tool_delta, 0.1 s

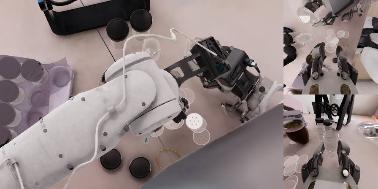R 111 909 237, -81 7 59, 59 -1 81, 42. L 65 838 127, 27 95 13, 49 -2 -87, 34. Camera 978, 0 99 15, 100 0 0

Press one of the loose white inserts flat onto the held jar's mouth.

R498454504499500501484 L504461490495501524489
